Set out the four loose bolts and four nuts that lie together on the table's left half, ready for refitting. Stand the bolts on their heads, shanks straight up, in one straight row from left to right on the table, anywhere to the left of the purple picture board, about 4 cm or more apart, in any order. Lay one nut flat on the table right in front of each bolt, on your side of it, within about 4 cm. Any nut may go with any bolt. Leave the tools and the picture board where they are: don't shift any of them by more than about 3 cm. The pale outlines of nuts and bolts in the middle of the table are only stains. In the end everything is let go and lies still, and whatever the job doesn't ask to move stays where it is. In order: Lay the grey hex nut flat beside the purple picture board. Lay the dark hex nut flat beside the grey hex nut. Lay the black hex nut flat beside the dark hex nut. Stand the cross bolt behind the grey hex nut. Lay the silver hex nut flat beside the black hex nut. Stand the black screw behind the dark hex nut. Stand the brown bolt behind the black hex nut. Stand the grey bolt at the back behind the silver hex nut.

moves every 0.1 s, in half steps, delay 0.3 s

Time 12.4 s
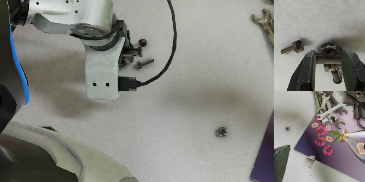C559 R534629298498558582600501502083e509623235 L463676366503597525401500514024e423605348

hold
hold
L500500500500500500476
L500498500500500500476
L500498500500500500486
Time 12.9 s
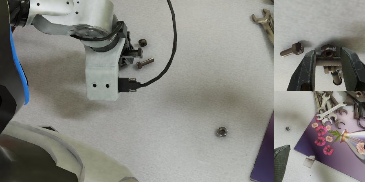C559 R534629298498558582600501502083e509623235 L463676366503597525401499514024e423605348

L499500498500500500486
L500478500500500500486
L498454501
L519454475499512498490
L544468445496524498490
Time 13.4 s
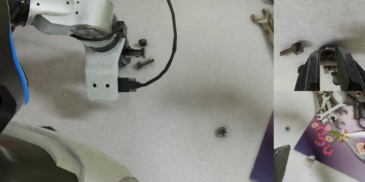C559 R534629298498558582600501502083e509623235 L463676366503597525401499514015e423605348

L571484409494542499490
L587486391497552500490
L599498376499560498490
L598506379500560497490e585532482
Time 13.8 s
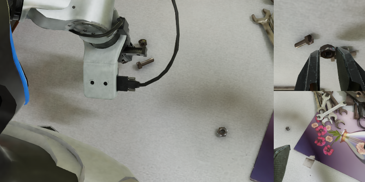C559 R534629298498558582600501502083e509623235 L467670361504597525403499523015e424602348

L578514405502548496490e573534476
L561516426502538496490
L536520464503520498490
L513526487501508502490
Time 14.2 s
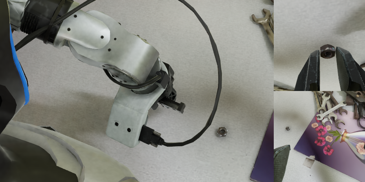C559 R534629298498558582600501502083e509623235 L483671339513597519417500556015e437605346

L500524497
L500516500
L500508497
L499502496
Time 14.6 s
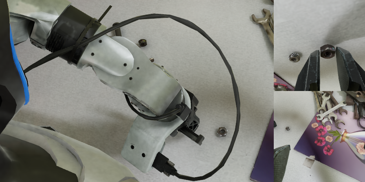C559 R534629298498558582600501502083e509623235 L489674332516597518425500566015e444608343

L499500496
L501500494
L499500496
hold
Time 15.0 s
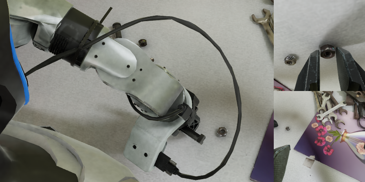C559 R534629298498558582600501502083e509623235 L489676333515597519424499565015e445609343

hold
hold
hold
L500500500499500498514
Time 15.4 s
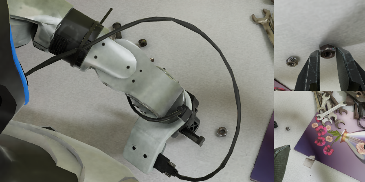C559 R534629298498558582600501502083e509623235 L489676333515597519424499566015e445609343

L500500500499500498509
L503500500500500500506
hold
L501478502
L500454500
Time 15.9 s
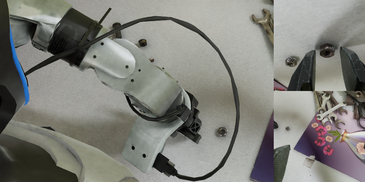C559 R534629298498558582600501502083e509623235 L489676333516597518424500565024e444609343

L489452524499488498500
L476466550497476500500
L459478593497458500500
L450482621498446501500
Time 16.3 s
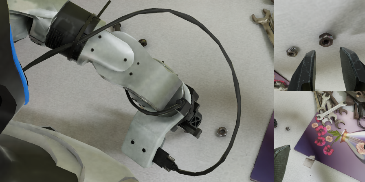C559 R534629298498558582600501502083e509623235 L489672334516597520424499565024e443607344

L445492643500438500500
L445500643499438498500
L453508621500448497500e478518502
L460516598502458499500e492524499
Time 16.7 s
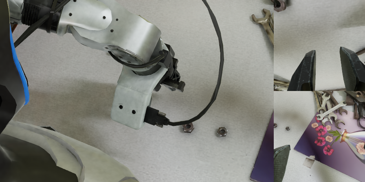C559 R534629298498558582600501502083e509623235 L481668351510597522410499543024e435604347

L479508557503476500500
L492498535504488499500
L500496510
L501496504
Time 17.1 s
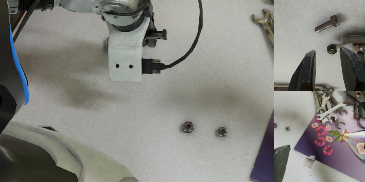C559 R534629298498558582600501502083e509623235 L473670370503597524401500514024e431606348

L501496504
L501496504
L501498504
L501498504
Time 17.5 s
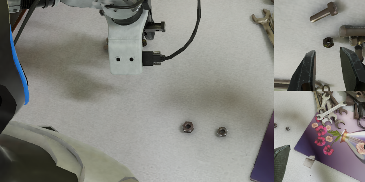C559 R534629298498558582600501502083e509623235 L473670372503597524401500512024e431606348

L501498502
L501498502
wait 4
L500500500500512500500
L500498503500522500500
L497500505498530501500
L491502507500530503500
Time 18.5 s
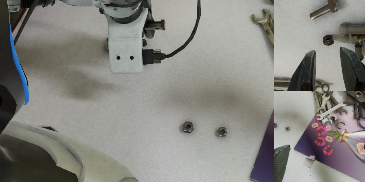C559 R534629298498558582600501502083e509623235 L473670373503597525401500512024e431606348

L491502505500520503500
L496502501500510503500
L494502502
L494502502
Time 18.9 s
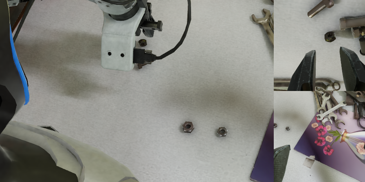C559 R534629298498558582600501502083e509623235 L473669373508597524404501528024e431605348

L496502501
L496502501
L496502501
hold
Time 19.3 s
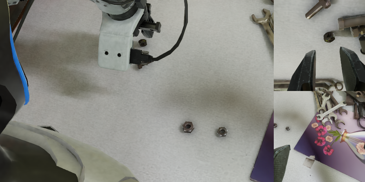C559 R534629298498558582600501502083e509623235 L473670373508597524405500531024e431604348

hold
hold
hold
L498518501
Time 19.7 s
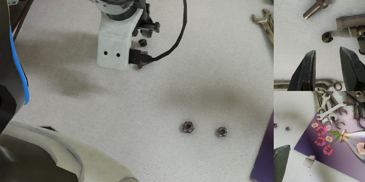C559 R534629298498558582600501502083e509623235 L473670374507597524405500531024e431605348

L495534504
L495534504
L500524500
L502512499
L500508500
L498504501
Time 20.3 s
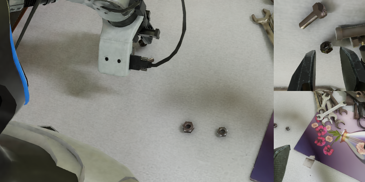C559 R534629298498558582600501502083e509623235 L472674374507597523405500531024e432607347

hold
hold
hold
L500502500500500500476
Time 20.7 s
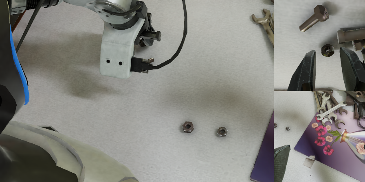C559 R534629298498558582600501502083e509623235 L472675373507597524405500531024e432607347

L500500500500500500476
L500500500500500500487
L502500499500500500487
L500478500500500500487
L500456500
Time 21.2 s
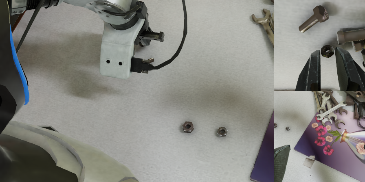C559 R534629298498558582600501502083e509623235 L472675374507597524405500531014e432607347

L504458479485492491490
L511472459470484485490
L515484432449470477490
L518488417435460475490
L521490407425456475490
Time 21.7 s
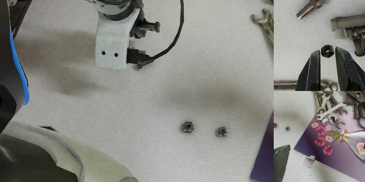C559 R534629298498558582600501502083e509623235 L471670373507597522404501527014e430605348

L524490407421456478490
L525490412420456482490
L523492413419456488490
L522496414417458492490e494560482
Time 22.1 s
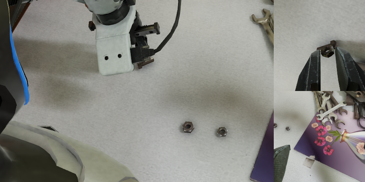C559 R534629298498558582600501502083e509623235 L472670359517598487402517500014e426608348

L523498416415460496490e498564478
L522498434430466499490
L520498448443476499490
L512508473468486498490
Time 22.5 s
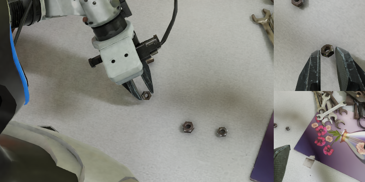C559 R534629298498558582600501502083e509623235 L474672345527584453406514470014e424616346

L508516491485492497490
L504510502
L503506500
hold
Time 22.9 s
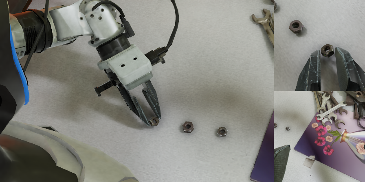C559 R534629298498558582600501502083e509623235 L476674335536564432412498452014e427625342

L500504497
L499502496
L501502494
L499502496
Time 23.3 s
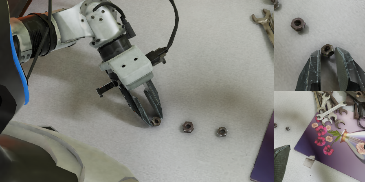C559 R534629298498558582600501502083e509623235 L477675335537563432413499451014e429626341

L498502497
L499502496
L499502496
hold
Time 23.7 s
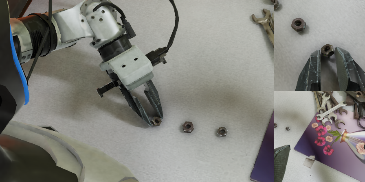C559 R534629298498558582600501502083e509623235 L477675335538562432413499451014e429626341

hold
hold
hold
hold
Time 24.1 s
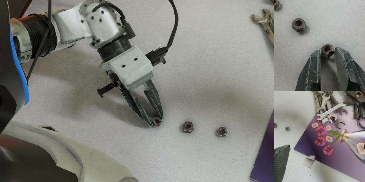C559 R534629298498558582600501502083e509623235 L477675335538562432413499451014e428626341

L497502500500502500514
L497502500500500500509
L498500501500500500506
L504498505
L502476503
L504454502
L494448525520510500500
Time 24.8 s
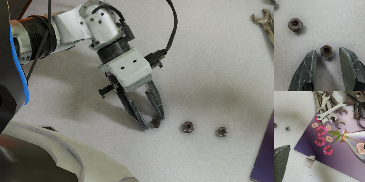C559 R534629298498558582600501502083e509623235 L477676335538562431413499451022e428626341

L491454550540518499500
L472472591568532505519
L458480617584540510519
L448490635592550517521
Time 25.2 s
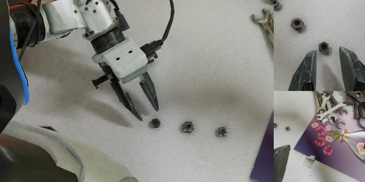C559 R534629298498558582600501502083e509623235 L474671338535567435412499452022e424621344

L443498641591554525512
L452508620577546526506
L460512601560538524500
L477506559534524514500
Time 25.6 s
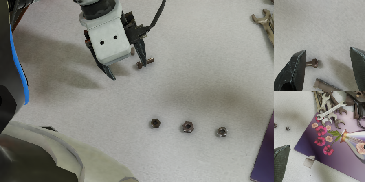C559 R534629298498558582600501502083e509623235 L468669355519591463404509473045e424612347

L495496529517514505500
L500488513507504499500
L506486508
L508486507
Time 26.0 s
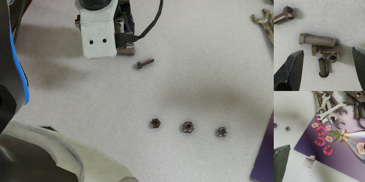C559 R534629298498558582600501502083e509623235 L460672372499600498400499499051e429609347

L509486508
L507490505
L505494503
L503496500
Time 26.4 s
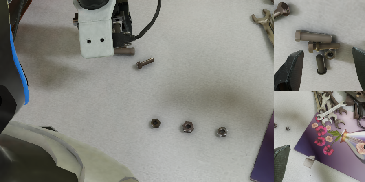C559 R534629298498558582600501502083e509623235 L460672373499600500400499500051e429608348

hold
hold
hold
hold
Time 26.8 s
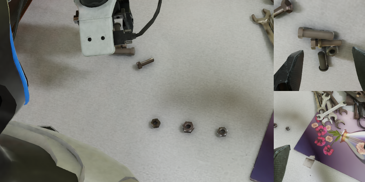C559 R534629298498558582600501502083e509623235 L460671373499600500400499500051e429608348

L498516504
L497532505
L494536502
L492528499
L495516497
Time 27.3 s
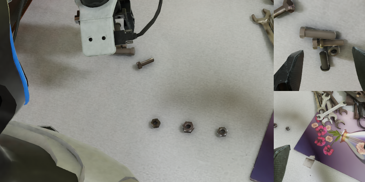C559 R534629298498558582600501502083e509623235 L461672374500600500400500500051e429608348

L495510497
L493508498
L495508497
L493506498
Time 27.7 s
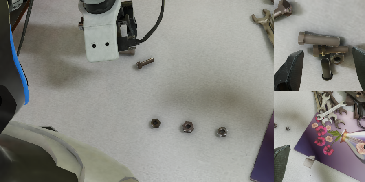C559 R534629298498558582600501502083e509623235 L461675374501600501400501500051e431611347

L495506497
L496504498
L499504498
hold
hold
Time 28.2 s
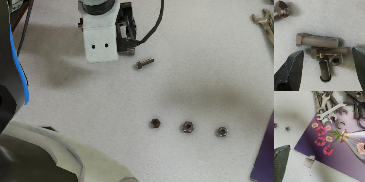C559 R534629298498558582600501502083e509623235 L460676373500600500400500500051e431611347

hold
hold
L500500500500500500460
L500498500500500500460
